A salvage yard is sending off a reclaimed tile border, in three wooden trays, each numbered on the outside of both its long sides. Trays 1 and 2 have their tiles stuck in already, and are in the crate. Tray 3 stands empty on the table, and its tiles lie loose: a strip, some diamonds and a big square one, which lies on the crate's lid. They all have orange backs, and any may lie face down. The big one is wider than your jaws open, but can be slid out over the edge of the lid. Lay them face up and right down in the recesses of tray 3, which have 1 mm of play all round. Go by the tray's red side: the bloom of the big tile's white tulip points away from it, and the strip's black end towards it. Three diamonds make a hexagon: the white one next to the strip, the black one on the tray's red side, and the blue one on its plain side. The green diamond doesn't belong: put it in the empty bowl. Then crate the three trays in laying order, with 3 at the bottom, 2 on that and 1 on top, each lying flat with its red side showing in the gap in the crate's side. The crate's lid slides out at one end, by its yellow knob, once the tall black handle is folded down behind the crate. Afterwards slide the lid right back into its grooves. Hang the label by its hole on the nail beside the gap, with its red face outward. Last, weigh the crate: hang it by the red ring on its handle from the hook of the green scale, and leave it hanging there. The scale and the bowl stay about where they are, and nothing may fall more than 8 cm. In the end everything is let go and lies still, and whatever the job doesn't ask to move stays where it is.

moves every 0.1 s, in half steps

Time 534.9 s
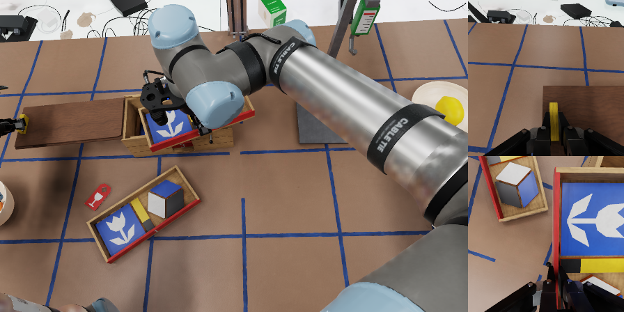C565 R471663346500600499465501594007 L348668359494577563600500510012

R449496514502520499494
R450498513500520500494
R451498515500518500494
R455498513500518500494
R458498511500516500494
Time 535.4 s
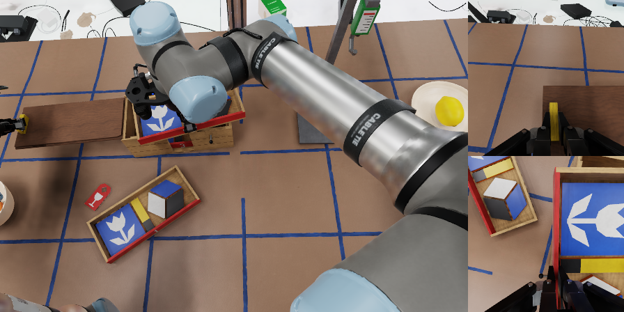C565 R464663348500600500474500597007 L348668359494577563600500510012

R460498510500514500494
R464498508500514500494
R468498508500512500494
R474498507501510502494
R478498505501508502494
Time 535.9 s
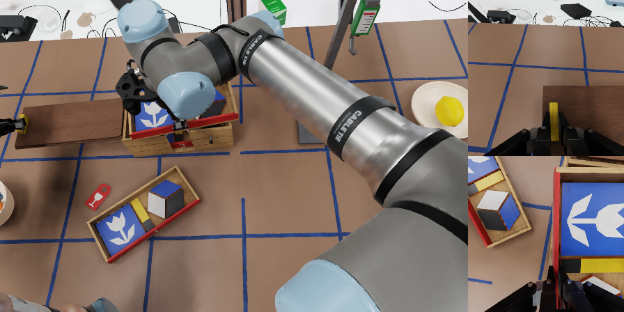C565 R460663349500600500481500598007 L348668359494577563600500510012

R480500504501508502494
R480500504500506500494
R480502504500506500494
R481502503500506500494
R481502503
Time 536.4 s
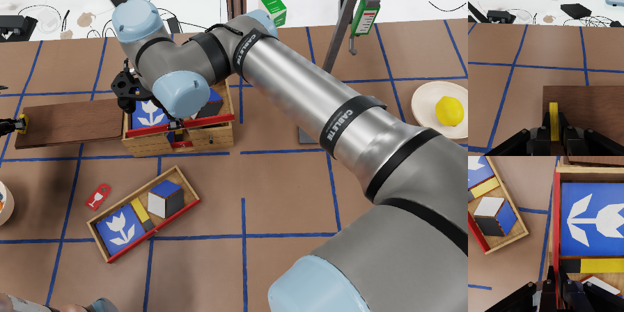C565 R457664350500600500484500599007 L348668359494577563600500510012

R484502504500506500494
R486502503
R488502502
R488500502500504500494
R488500502
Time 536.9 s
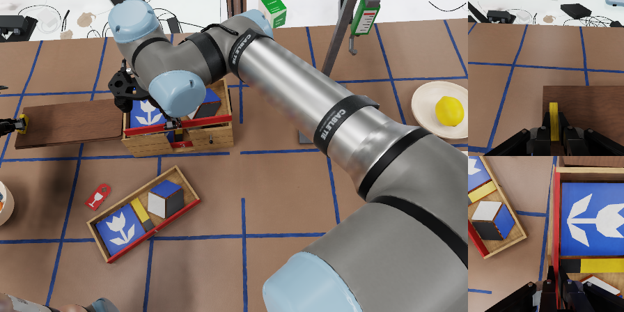C565 R455664351500600499487501599007 L348668359494577563600500510012

R489500501
R489500501500504500493
R489500501
R489500501
R489500501500504500494
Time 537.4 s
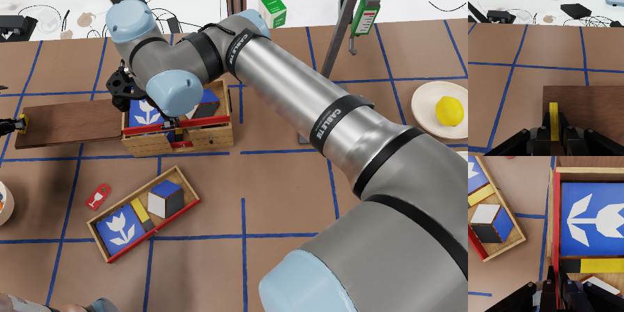C565 R454665351500600499488501599007 L348668359494577563600500510012

R489500501
R489500501
R489500501501504502493
R492500502
R494498501
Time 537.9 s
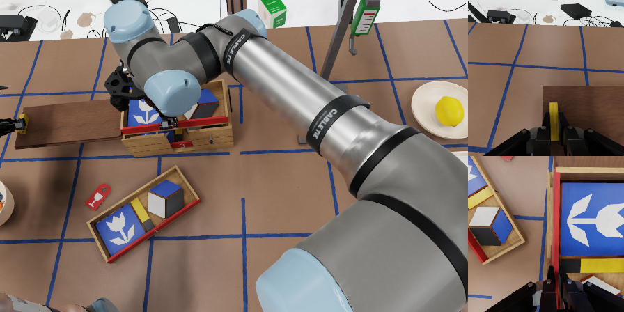C565 R453665351500600499490501599007 L348668359494577563600500510012

R494498501
R496498500
R496498500
hold
hold
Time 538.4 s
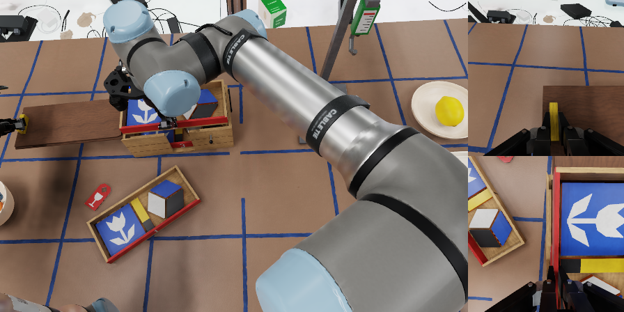C565 R453665351500600500491500600007 L348668359494577563600500510012

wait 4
R502504499
R500506500
R500518500
R500528500
R500538500
R502544499
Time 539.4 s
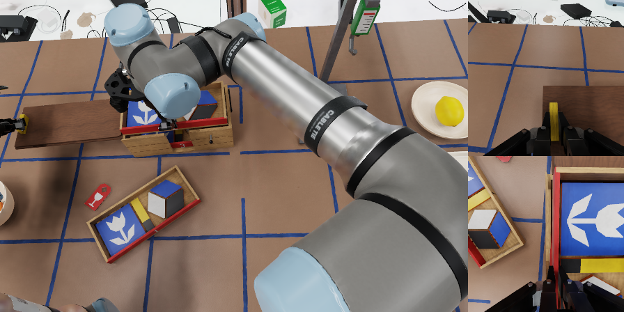C565 R452667352499600500491500600007 L348668359494577563600500510012

R502548499
R502548499
R502548499
R502542499
R502538499
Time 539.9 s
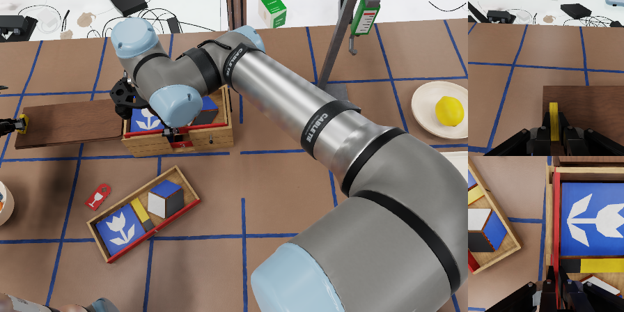C565 R452674351499600500491500600007 L348668359494577563600500510012

R503536501
R503532501
R503530501
R503528501
R503526501
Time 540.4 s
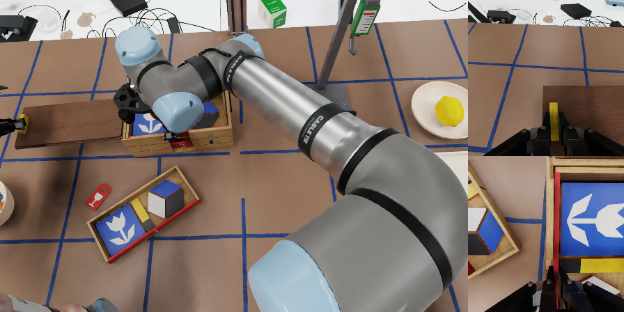C565 R452678351499600500491500600007 L348668359494577563600500510012

R503524501
R503522501
R503520501
R503518501
R503518501
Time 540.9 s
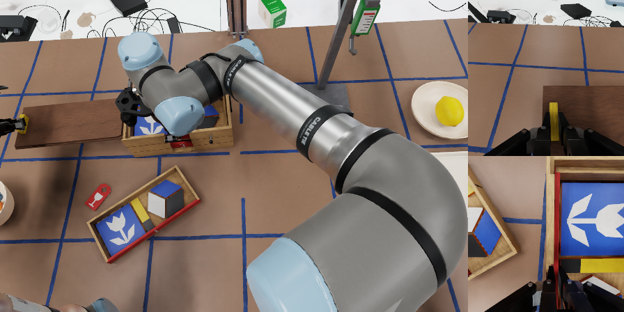C565 R452681351499600500490500600007 L348668359494577563600500510012

R503514501
R503514501
R503512501
R503512501
R503512501
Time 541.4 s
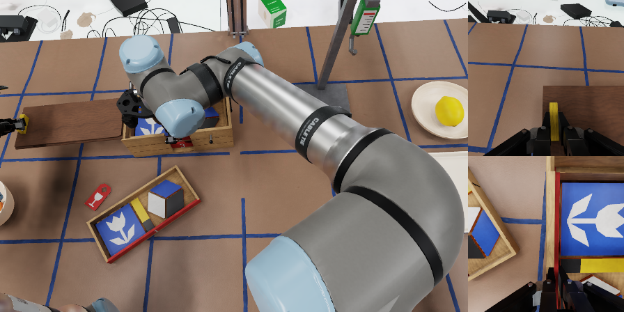C565 R452683351499600500490500600007 L348668359494577563600500510012

R503512501
R503510501
R503510501
R503510501
R503510501
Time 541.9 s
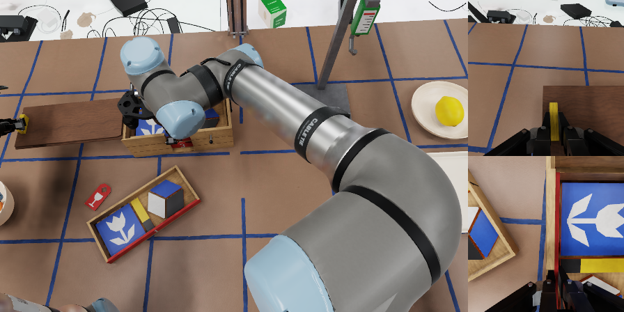C565 R452684352499600500490500600007 L348668359494577563600500510012

R503512501
R503512501
R504510500
R504508500
R504506500
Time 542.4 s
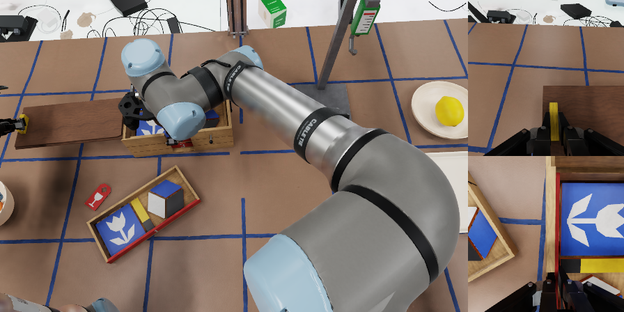C565 R452685352499600500490500600007 L348668359494577563600500510012

R504506498
R504504500
R503504501
R503502501
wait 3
R500500500500500500514
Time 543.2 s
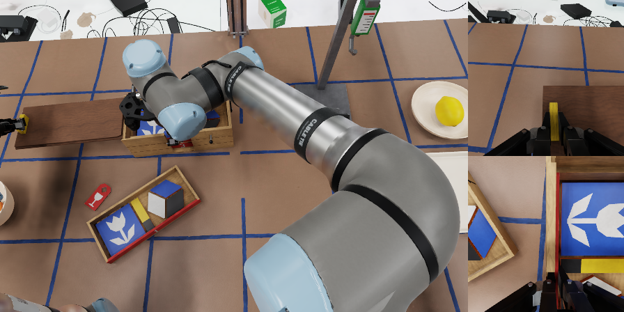C565 R452686352499600500491500600007 L348668359494577563600500510012

R500500500500500500512
R500500500500500500512
R500500500500500500512
hold
hold
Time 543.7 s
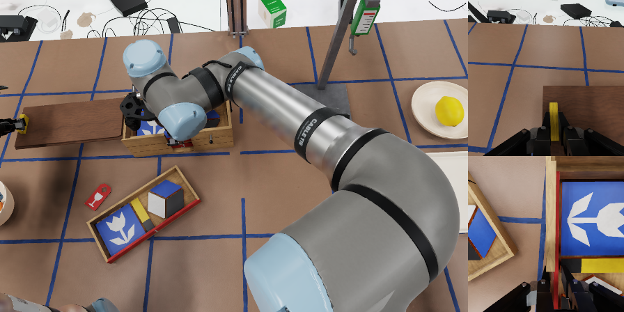C565 R453686352500600500491500600019 L348668359494577563600500510012

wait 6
R499488498
R499476498
R499464498
R500452500
R500448500
R500446500
R500452500
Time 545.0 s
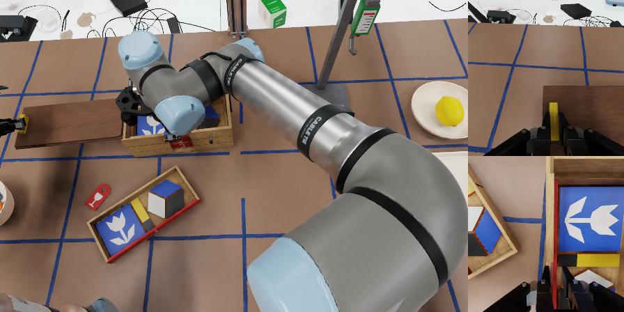C565 R452680352500600500490500600019 L348668359494577563600500510012

R500452500
R500452500
R500450500
R500448500
R500446500
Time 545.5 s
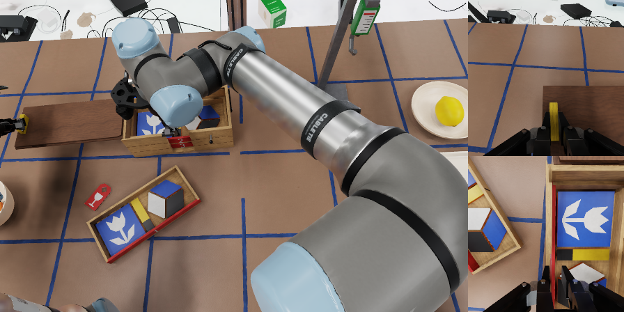C565 R452673352500600500490500600019 L348668359494577563600500510012

R500446500
R500450500
R498464488500498500510
R496478475500494500510
R492488465500492500510
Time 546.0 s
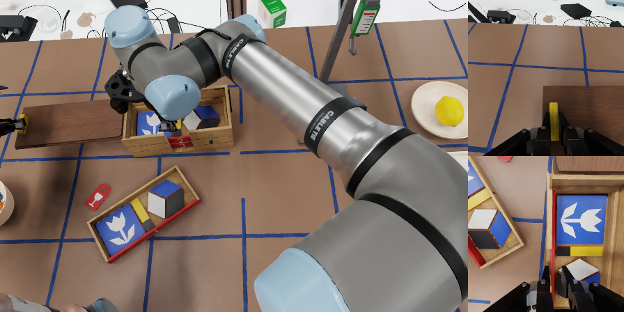C565 R452667351499600500490500599022 L348668359494577563600500510012

R492498456500490500510
R490502453500490500500
R489502451500488500500
R489504451500488500500
R492502461500490500500
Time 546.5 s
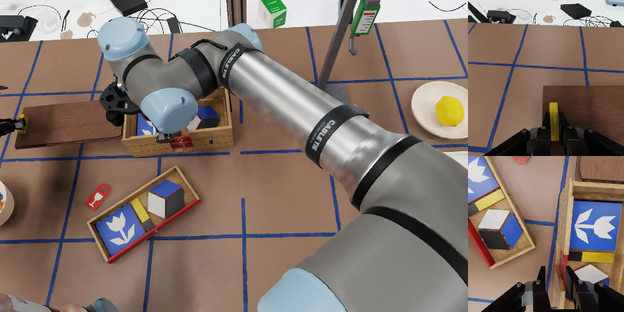C565 R451667344500600500484500599029 L348668359494577563600500510012

R492504461500490500500
R492504461500490500500
R490506457500490500500
R490506453500490500500
R490508453500488500500
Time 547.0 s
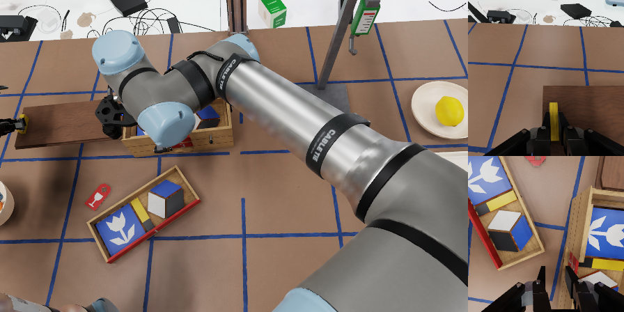C565 R449668338500600500479500598029 L348668359494577563600500510012

R489508451500488500500
R489508451500488500500
R490508453500488500500
R490506453500488500500
R492506452500488500500
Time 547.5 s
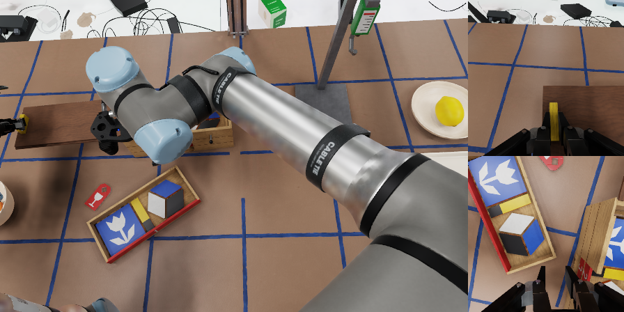C565 R448670331500600500473500596029 L348668359494577563600500510012

R491506450500488500500
R491508450500488500500
R489508451500488500500
R489508451500488500500
R489508451500488500500
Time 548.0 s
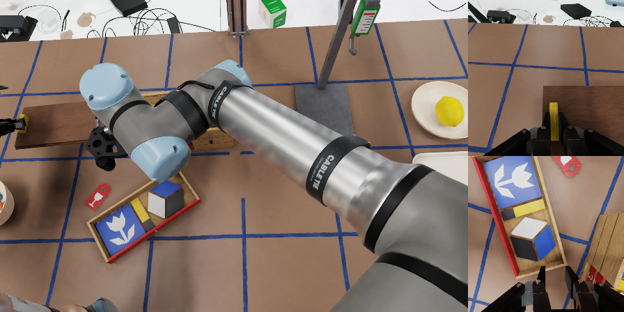C565 R446671324500600500467500594029 L348668359494577563600500510012

R490508453502490499500
R490508453502490499500
R490508453500490500500
R489508451500488500500
R491508450500488500500
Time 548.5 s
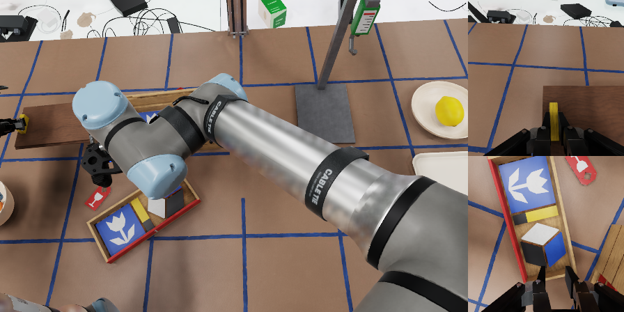C565 R444672317500600500462500592029 L348668359494577563600500510012

R491508450500488500500
R491508450500488500500
R489508451500488500500
R489508451500488500500
R489508451500488500500
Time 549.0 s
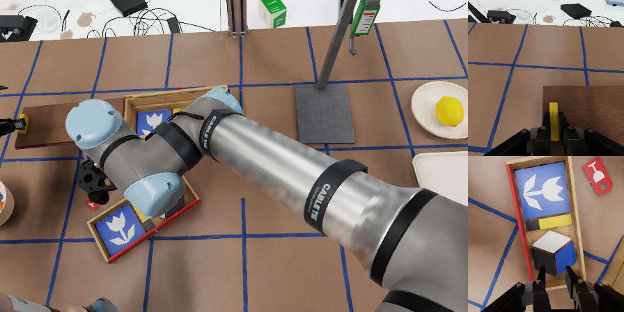C565 R443674310500600500457500590029 L348668359494577563600500510012

R489508451500488500500
R489508451500488500500
R490508453500488500500
R492508452500488500500
R490508453500488500500
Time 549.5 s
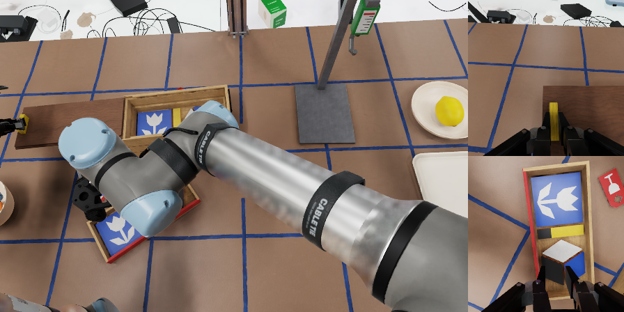C565 R441675302500600500451500587029 L348668359494577563600500510012

R491506455500490500500
R492506456500490500500
R492506461500492500500
R493510467500492500500
R495514473500494500500
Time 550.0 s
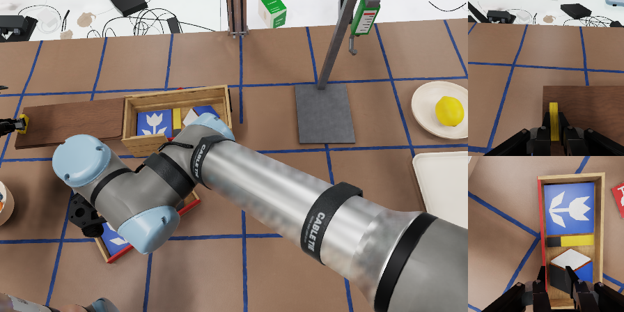C565 R440676297500600500447500585029 L348668359494577563600500510012

R497516479
R498516483500496500500
R499518485
R499518485
R498518488500496500500
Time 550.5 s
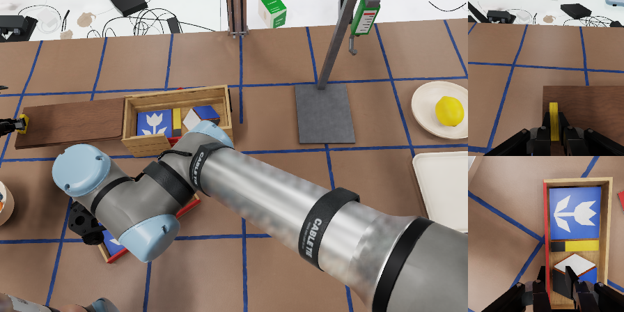C565 R439679294500600500445500584029 L348668359494577563600500510012

R498518488
R499516489
R500514491
R500514491
R500512491
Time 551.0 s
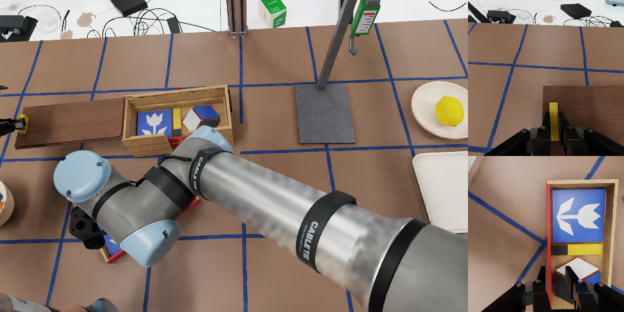C565 R439680292499600500444499583029 L348668359494577563600500510012

R501512493499498498500
R501512493
R501512493
R501510493
R501510493
